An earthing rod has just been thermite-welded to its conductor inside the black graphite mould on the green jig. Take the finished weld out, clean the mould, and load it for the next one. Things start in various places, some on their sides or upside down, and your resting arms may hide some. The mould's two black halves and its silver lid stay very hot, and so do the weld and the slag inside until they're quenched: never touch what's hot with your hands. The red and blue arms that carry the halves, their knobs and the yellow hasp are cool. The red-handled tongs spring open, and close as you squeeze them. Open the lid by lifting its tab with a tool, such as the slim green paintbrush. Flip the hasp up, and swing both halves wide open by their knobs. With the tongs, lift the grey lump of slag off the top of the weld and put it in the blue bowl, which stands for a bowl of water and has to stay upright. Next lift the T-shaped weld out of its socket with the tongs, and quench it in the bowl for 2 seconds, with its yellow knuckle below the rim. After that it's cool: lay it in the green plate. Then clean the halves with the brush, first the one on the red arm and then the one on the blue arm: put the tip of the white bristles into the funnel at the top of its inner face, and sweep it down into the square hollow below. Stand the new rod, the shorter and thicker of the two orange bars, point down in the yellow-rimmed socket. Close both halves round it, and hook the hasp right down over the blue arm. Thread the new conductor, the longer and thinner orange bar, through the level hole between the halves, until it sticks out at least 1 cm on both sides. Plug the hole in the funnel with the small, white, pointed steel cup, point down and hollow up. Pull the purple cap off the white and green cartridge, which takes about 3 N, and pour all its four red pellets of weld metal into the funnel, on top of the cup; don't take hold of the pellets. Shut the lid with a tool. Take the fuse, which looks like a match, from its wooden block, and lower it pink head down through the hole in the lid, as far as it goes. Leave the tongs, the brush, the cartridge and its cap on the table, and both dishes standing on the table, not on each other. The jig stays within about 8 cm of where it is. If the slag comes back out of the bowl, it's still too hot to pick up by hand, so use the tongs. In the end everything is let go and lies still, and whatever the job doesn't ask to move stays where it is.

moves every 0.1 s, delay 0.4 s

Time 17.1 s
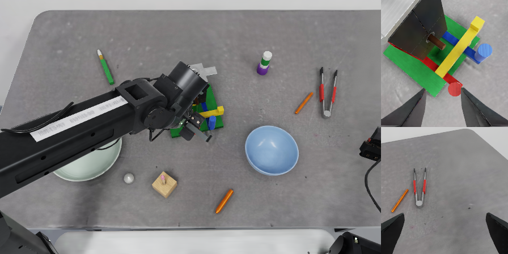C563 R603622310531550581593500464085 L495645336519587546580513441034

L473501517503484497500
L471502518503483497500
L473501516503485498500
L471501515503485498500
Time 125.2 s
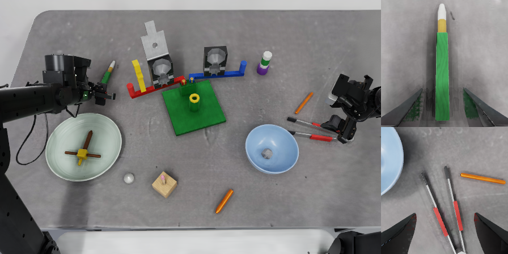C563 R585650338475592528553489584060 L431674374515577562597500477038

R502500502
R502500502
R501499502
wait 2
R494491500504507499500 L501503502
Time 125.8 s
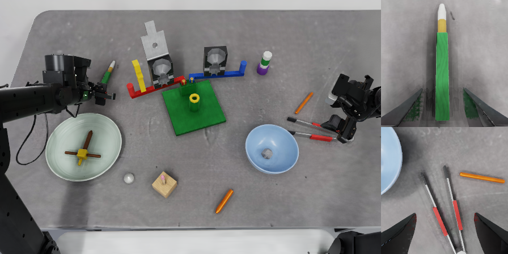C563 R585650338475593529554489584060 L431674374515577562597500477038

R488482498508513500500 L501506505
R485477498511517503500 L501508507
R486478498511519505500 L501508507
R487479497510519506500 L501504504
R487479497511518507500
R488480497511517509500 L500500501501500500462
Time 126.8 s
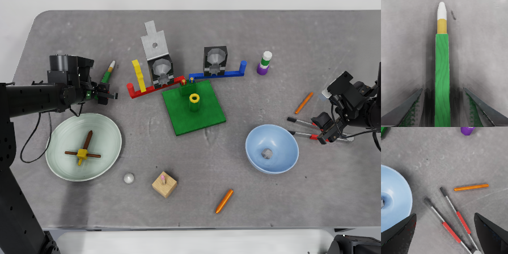C563 R576637334480583553577480560060 L432677377515577562597500477031

R492483497510512512500 L509464488499499499487
R495487498508509510500 L509474486497499499490
R496488498507508509500 L510479480496498499490
R496488498507508509500 L511480473496497499490
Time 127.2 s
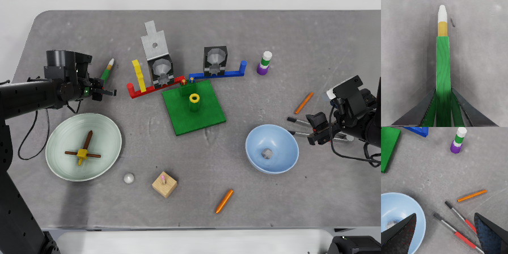C563 R571631331479572566589486543060 L432671376514577562597501477013

R496486498508508510500 L514479469496496499490
R498490499506506506500 L509488479496497499490
R500493501504504503500 L507490477496497499490
R502496503503502500500 L507488470496496500490
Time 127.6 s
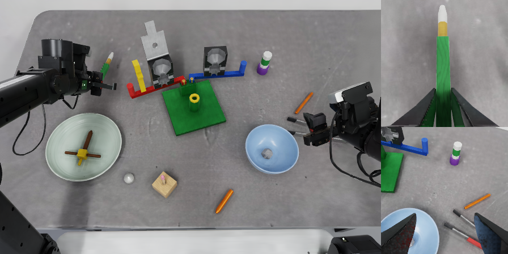C563 R568627328477563574594495533060 L436660371514578561598499478013

R502496503 L511483466496496500490
R502496503 L506490477497497500490
R502496502 L507493476496495500490
R502496502 L511491471495494500490
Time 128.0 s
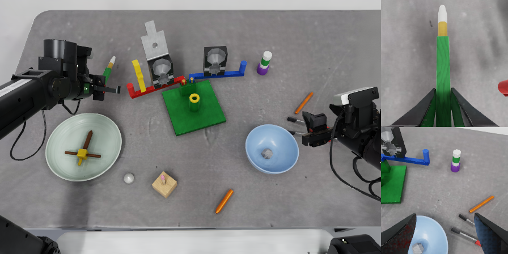C563 R566625327477558578596501528060 L440654362513580558598497481014

R502496502 L516486466495494500490
R502496503 L508491477497495500490
R502496503 L510493479496494501490
R501497502 L516491476495492501490
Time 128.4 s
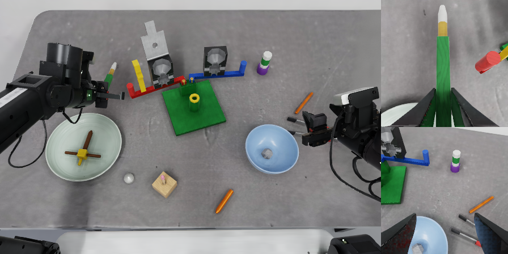C563 R566625327477558578596501528060 L444648353511582556599497486014

R501497502 L522488471495492501490
R501497502 L511490481497493501490
R502498502 L510490481498492502490
R502498502 L514487477498491503490
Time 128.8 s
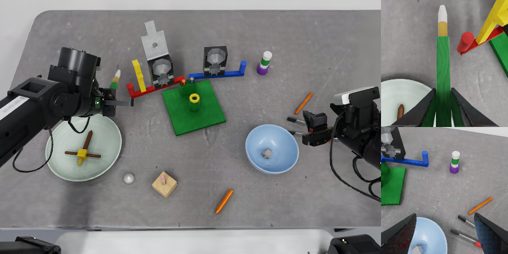C563 R567625327477558578596501527060 L451645343508585552600496491014

R501497502 L520485473498490502490
R501497501 L509490482499492502490
R501497501 L506489482501492503490
R501497502 L509483478504491504490
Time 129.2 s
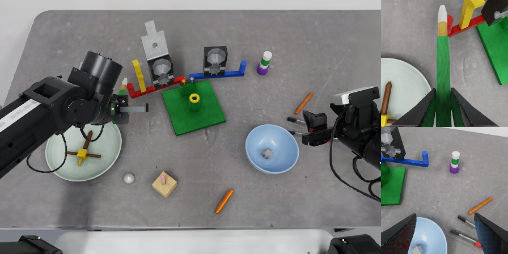C563 R567625327477558579596501527060 L458641335503587549600497499014

R501497502 L514479473505491503490
R501498502 L505486482504492503490
R501498502 L511493493505492503490
R501497502 L522496500507492503490
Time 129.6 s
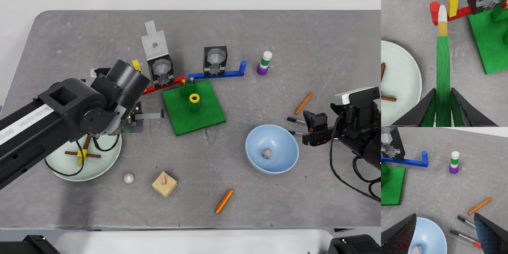C563 R567625327477558579596501527060 L465636327497587549600499507014

R501498501 L530496500508493502490
R501498501 L526501505508493502490
R501498502 L521506509507494502490
R501497502 L516507511506495502490
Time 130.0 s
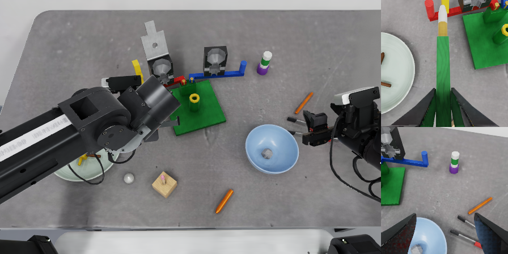C563 R567625327477558579596501527060 L473632322492584553599501514014

R501497502 L514503510506497501490
R501498502 L510501507505498501490
R501497502 L503499509504498501490
R501497501 L497498512503498501490
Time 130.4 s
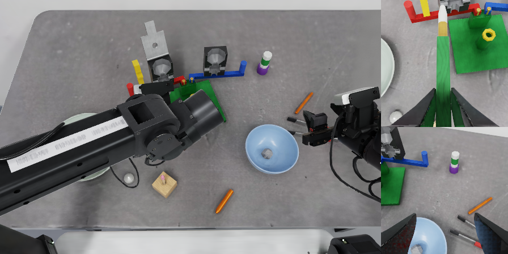C563 R567625327477558579596501527060 L484634323488581558598501519014

R501497501 L495497513502499502490
R501497502 L495497511502499502490
R501498502 L496498510
R501497502 L496498510
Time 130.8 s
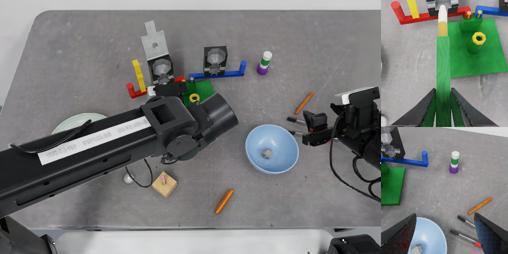C563 R567625327477558579596501527060 L490636326487579561598500521014

R501497501 L496498510
R501497501 L496498506
R501497502 L496499503
R501498502 L496499502
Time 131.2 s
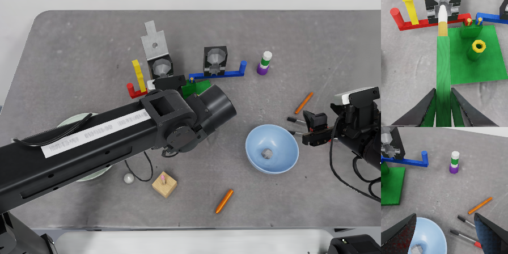C563 R567625327477558579596501527060 L489636330487578561597499522014

R501497501 L496499501
R501497501 L496499501
R501497502 L496499501
R501498502 L496499501
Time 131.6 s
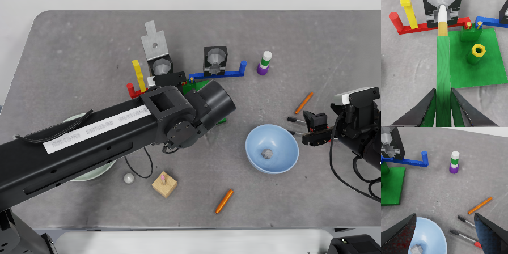C563 R567625327477558579596501527060 L489636331487578562597499523014

R501498502 L496499501
R501497502 L496499501
R501497501 L496499501
R501497501 L497499500
R501498502 L497499500
R501498502
R501497501
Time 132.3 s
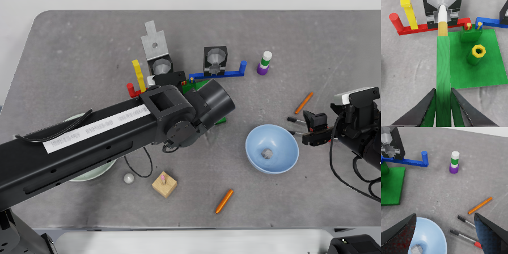C563 R567625327477558579596501527060 L489636332486578562597499522014

R501497501
R501498502 L498499505
R501498502 L497499510
R501497501 L497499514
R501498501 L499499514
R501498502 L500500513
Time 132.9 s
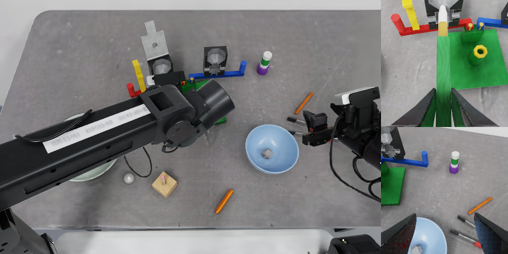C563 R567625327477558579596501527060 L488636332485577562597500523014

R501498502 L501501513
R501498502 L502501513
R501497501 L502500513
R501497502 L503500508
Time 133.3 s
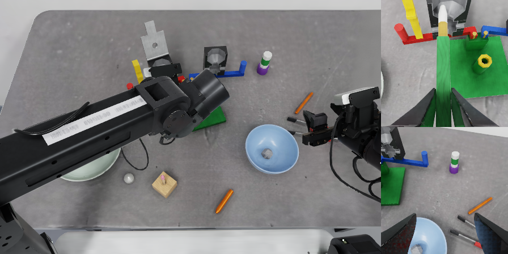C563 R567625327477557579596501527060 L486636337484577562597502523014

R501498501 L503500504
R501498501 L504502501
R501498501 L505505498
R501498501 L505507496
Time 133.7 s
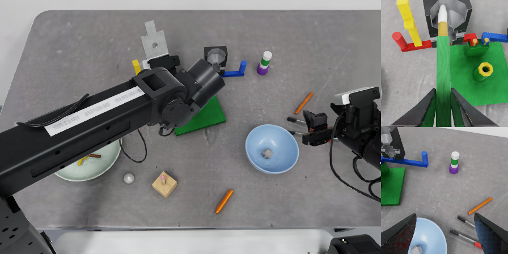C563 R567625327477557579596501527060 L485636341484577562597502523014

R501498501 L505508493
R501498501 L505507493
L505507494
L505506494
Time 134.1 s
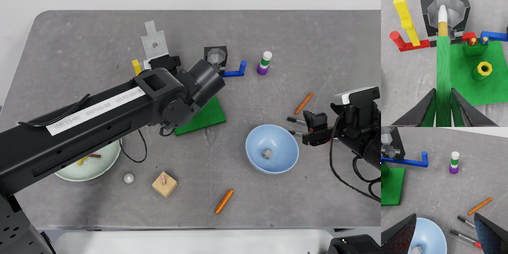C563 R567624327477557579596501527060 L486637340485577561597502522014

L505506494
L503508497
L502509499
L501509501
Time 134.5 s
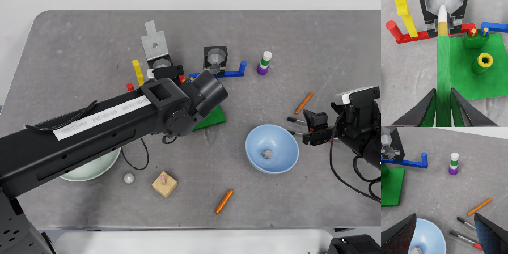C563 R567624328478557579596500527060 L487640338485578561598502522014

L501508503
L500507505
L499506507
L500505506
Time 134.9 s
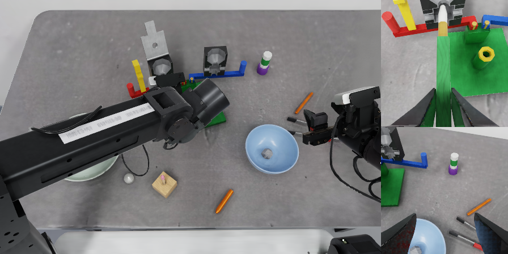C563 R567624328478557579596500527060 L488643336485578561598502522014

L500506505
L500507505
L500507505
L501504504
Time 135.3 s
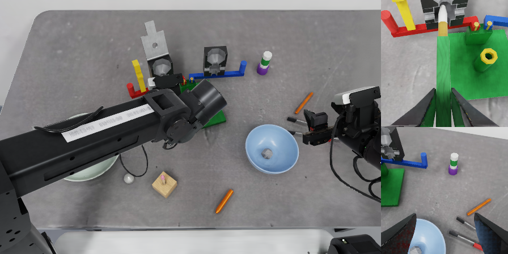C563 R567624328478557579596500527060 L487645338485577562597501523014

L500502503
L500501503
L500501503
L500501503
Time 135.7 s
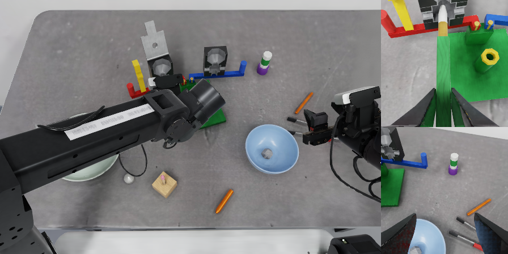C563 R567624328478557579596500527060 L487647339485577562598501522014

L500501503
L500501503
L500501503
L499501502
L499500502
L499499502
L498499502
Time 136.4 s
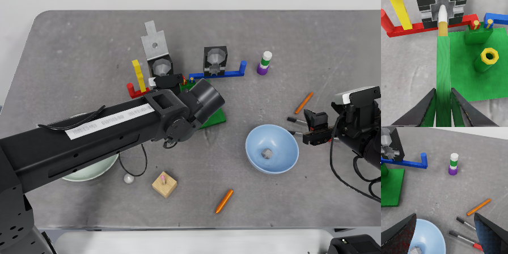C563 R567624328478557579596500527060 L487647339486578561598501522014

L499499502
L502499490
L504499478
L517493480500502500490
L530487487499504499490
L528487495499503499490
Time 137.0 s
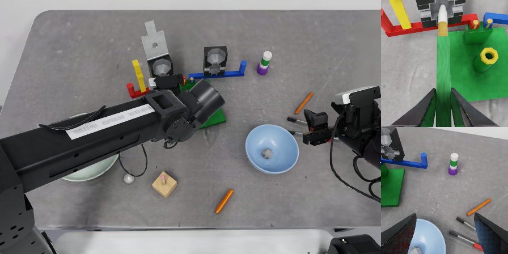C563 R567624328478557579596500527060 L487648339486578562598500522014

L527489499499504501490
L529489503499505501490
L531487505499505501490
L522491501498505502490
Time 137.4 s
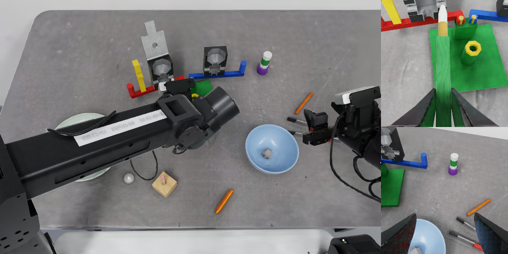C563 R567624328478557579596500527060 L493645335488577563598499520014

L518494498498505502490
L518496498498505502490
L519496497498505501490
L516497496498504501490
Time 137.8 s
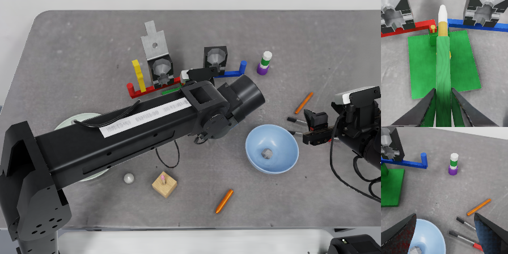C563 R567624328478557579596500527060 L505640339491576564599498516014

L513498495498504501490
L511499495498503501490
L510499495498503501490
L510499495497503501490
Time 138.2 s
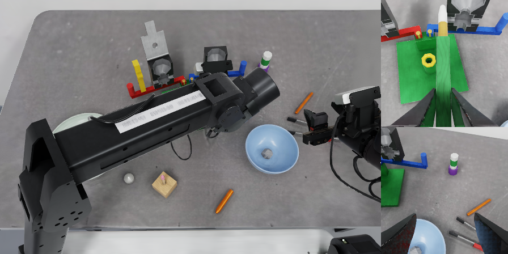C563 R567624328478557579596500527060 L511637341493576565599499513014

L510499494497503501490
L509500494498503501490
L507501493498503501490
L505501493498503500490
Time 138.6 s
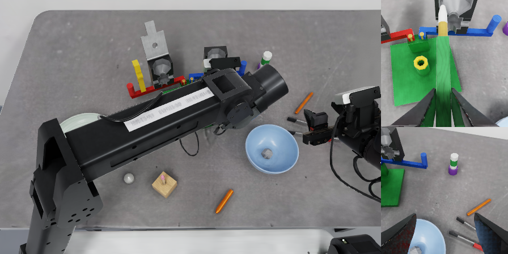C563 R567624328478557579596500527060 L515636342494576565599499511014

L503501493498502500490
L503501493498502500490
L503501493
L503501493
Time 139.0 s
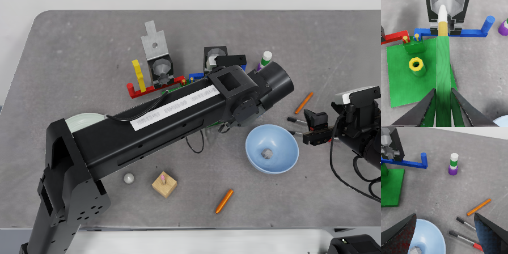C563 R567624328478557579596500527060 L517636343494576565600499510014

L503500493
L503500493
L503501493
L503501493
L503500493
L503500494
L503500493
L503500493
L504500499
L504500504498502500490
L503501509497502500490
L502502510497502500490
L502502509497502500490
L502501509497502500490
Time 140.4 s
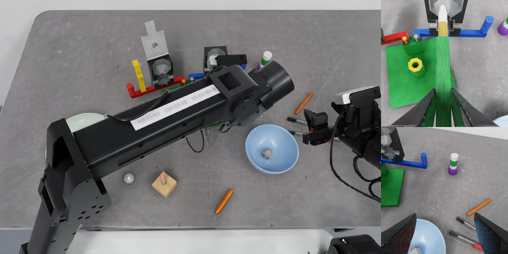C563 R567624328478557579596500527060 L517636343494576565600500509014

L503502503497502501490
L503502499498502500490
L503504495
L503506492
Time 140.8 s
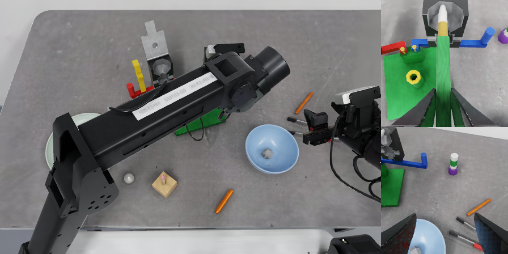C563 R567624328478557579596500527060 L517635350495576564600499509014

L503506489
L503505488
L504505487
L504506487
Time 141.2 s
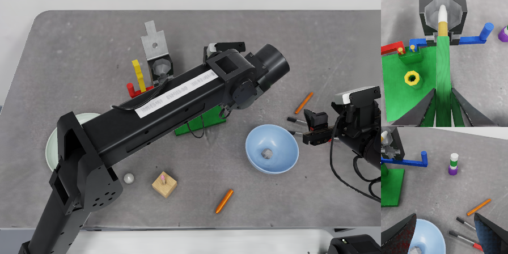C563 R567624328478557579596500527060 L517637350495577563600500508014

L504505488
L504505488
L504507491
L504508493
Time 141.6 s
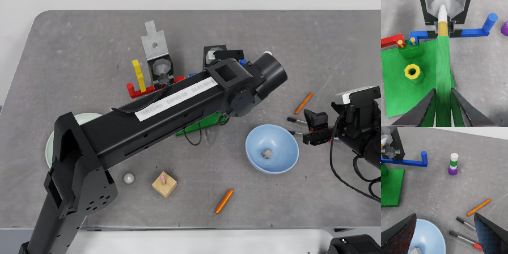C563 R567624328478557579596500527060 L517640348495578563600500508014

L503508496
L503507498
L503505500
L502504502
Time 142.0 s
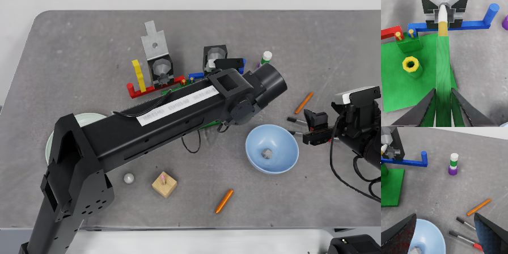C563 R567624328478557579596500527060 L517643346495578563600500508014

L501505501
L502507501
L503507500
L503507500
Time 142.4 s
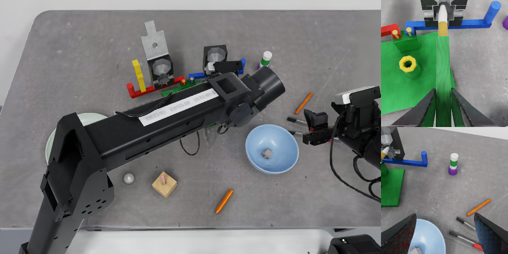C563 R567624328478557579596500527060 L517645347496577564600498509014

L502505499
L503503498
L503502498
L503502497
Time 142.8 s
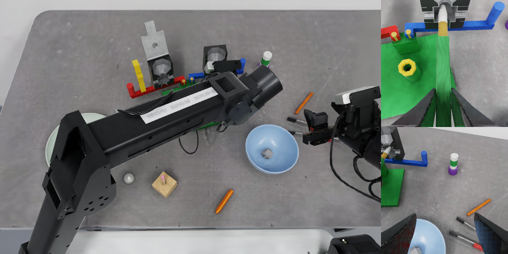C563 R567624328478557579596500527060 L517646348495577564600499509014

L503502497
L502502497
L503502497
L503501498
L502501497
L502501497
L502501498
L502501497
L502501497
R491507500494501505474 L503501486
R483514499488502510474 L504501475
R481518497484503512485 L492495471498502500490
R482518495485504512500 L480489472496503500490
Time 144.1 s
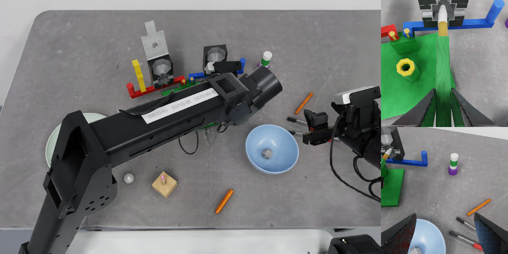C563 R567624328478557579596500527060 L517647348495577564600499508014

R485514496488504509500 L479488480496502500490
R486512495489503508500 L476491484496502499490
R486512495489503507500 L471495483494503500490
R485513494488503507500 L468493485494503500490
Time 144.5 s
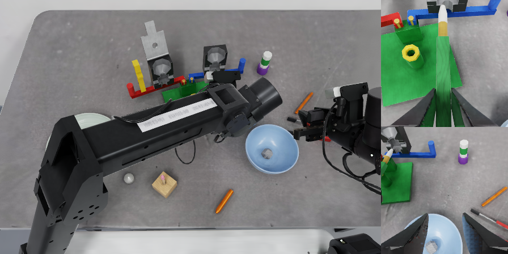C563 R562628328473564572596513524035 L515647341495578563600500507014

R490509495491503505500 L480493489496503499490
R490509495491503505500 L481497486496504499490
R488511494489503505500 L475500482495504499490
R486514492487504506500 L469498481495504499490
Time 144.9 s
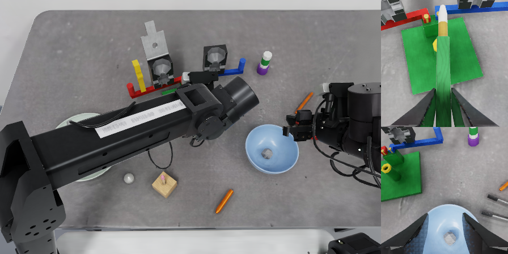C563 R556633327470571563595525518035 L503643337495580560600500507014

R490510493491503504500 L481498486496504499490
R490509493491503504500 L481500487496505499490
R488511493489504504500 L475503485495506499490
R486513491487505504500 L468502484495506498490
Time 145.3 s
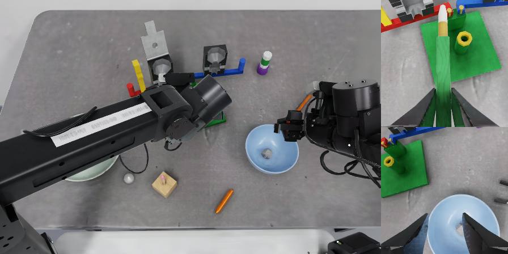C563 R552637325467576556594532511035 L492642333497582557600500505014

R490509492491504503500 L481501489496505498490
R491509492491504502500 L482501494496507498490
R489512490489505502500 L475502497495509497490
R487514488487505502500 L468500498495510497490
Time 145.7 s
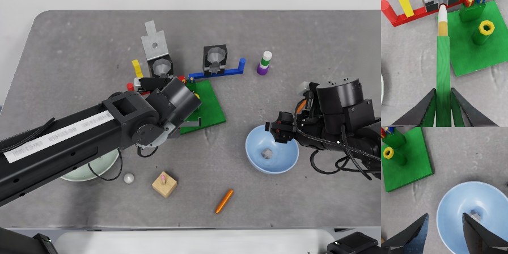C563 R548640323466581548593537503035 L481642329499584554600500502014

R492510491490504501500 L483500497497509497490
R492509491490505501500 L485499501498511497490
R490511489489505500500 L479497507499513496490
R488514487487506500500 L472495510500514496490
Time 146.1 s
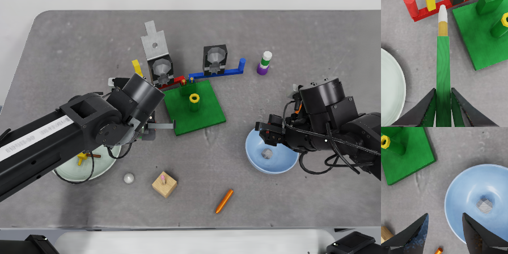C563 R543644321465585539591540494035 L469642328503587550600498497014

R493510490490505500500 L486496505500512497490
R494509489490505499500 L489497508502512497490
R492511487489506499500 L484496514505514496490
R490514485487507498500 L478494519507514496490
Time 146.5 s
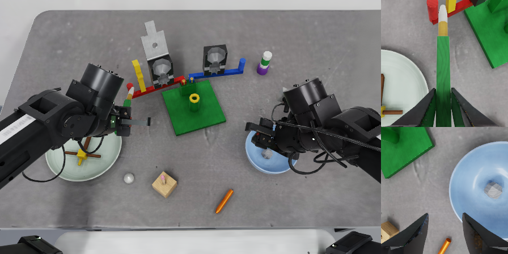C563 R539647318466589530590540484035 L458642331509587548599496488014

R494510489491505498500 L490494512505512497490
R494509488491505498500 L498499516504512497490
R493511485489506497500 L497502524504511497490
R492514482487507496500 L493502532505511496490
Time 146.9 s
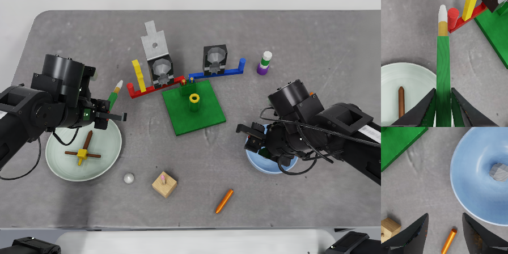C563 R536651314468592521589537474035 L447642336516585549597495478014

R496509487491506497500 L499497522505509496490
R496509487491506496500 L503501522504508497490
R495510485490507495500 L503506527503508497490
R495513481488507494500 L500510533503507497490
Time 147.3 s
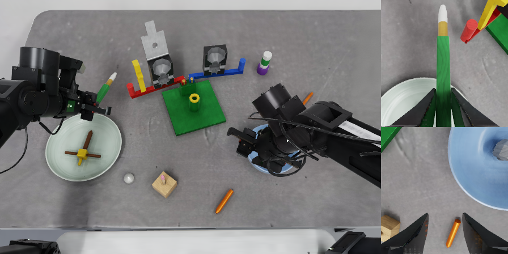C563 R532655311471595513588532464035 L441644344521584551595496469014

R498509486491506495500 L504504522503506497490
R498509485491506494500 L503505521504507497490
R497510483491507493500 L501510524504507497490
R497513480489508492500 L497516529504507497490
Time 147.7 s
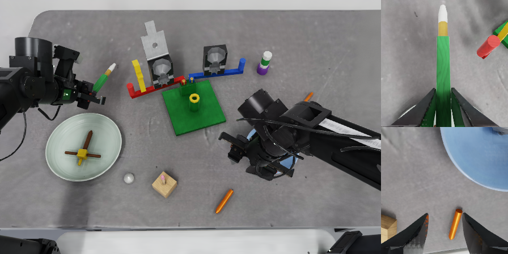C563 R529658306475597504586524455035 L437648354524582552593496463014

R500509486492506493500 L501508520503506497490
R501511487494505494500 L502508519504506497490
R500515486494504494500 L500512522504507497490
R500519484493505493500 L496519525503507497490
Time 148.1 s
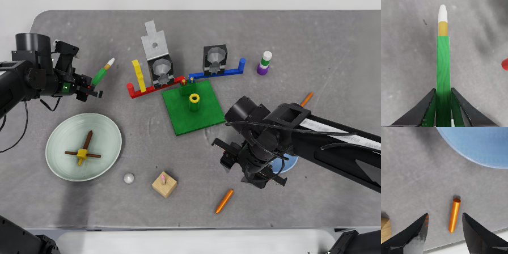C563 R526661302480598496584515447035 L433654363525581553591498460014

R501514489495504495500 L500511516503506497490
R502514492497502497500 L501512515504506497490
R503518493498501497500 L501517517504506496490
R503518493498501497500 L500519515503506497490
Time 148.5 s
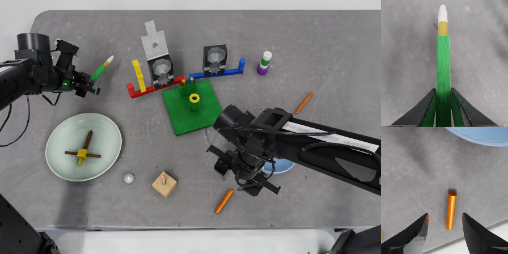C563 R525665298485598490581506442035 L429661371527580554590499456014

R503510495498501498500 L504514508502505497490
R504504496 L509510506502505496490
R505503495498500498500 L512510503502504496490
R505503495498500497500 L511511501501503496490
